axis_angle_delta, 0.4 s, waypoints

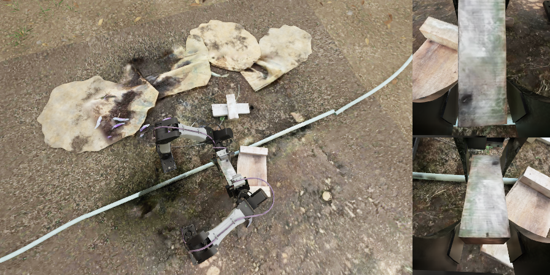R 315 -44 329, -2 87 -49, 99 7 8, 62. L 308 58 288, 3 -95 -30, -100 -3 0, 72. Camera 121 -145 1512, 11 31 -94, 94 -34 0

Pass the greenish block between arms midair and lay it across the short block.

right position: -0.1 0.0 0.0; rotation: 0.14 0.98 0.14 0.4; gripper: 2.1
left position: 0.0 -0.2 -0.2; rotation: -0.54 -0.30 -0.78 0.3; gripper: 2.4
